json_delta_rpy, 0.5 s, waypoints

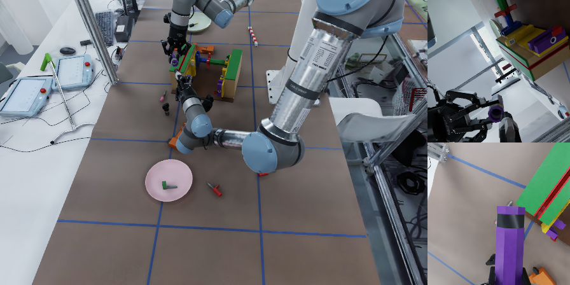R 605 109 257, 25 16 -96, -89 -36 -29, 31. L 566 224 247, 39 -92 -5, 47 25 -84, 11. Camera 377 1112 1026, 3 -58 -82, -100 -4 0

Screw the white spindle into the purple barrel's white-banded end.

{"right": {"position": {"x": 3.8, "y": 4.2, "z": -8.0}, "grip": 0.00}, "left": {"position": {"x": 0.8, "y": 0.0, "z": 1.5}, "rotation": {"roll": -2.7, "pitch": 6.0, "yaw": 0.2}, "grip": 0.00}}
